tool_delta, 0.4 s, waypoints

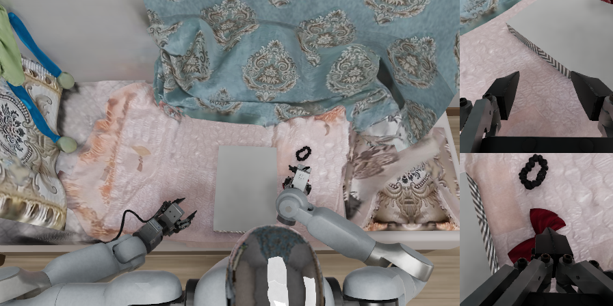R 238 1346 473, 24 80 55, 92 -1 -39, 0. L -156 1286 355, 51 58 63, 70 15 -70, 59. Camera 1427, -1 92 39, 100 1 0

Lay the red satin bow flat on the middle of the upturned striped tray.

R491496515495490509529 L500500500500500500501
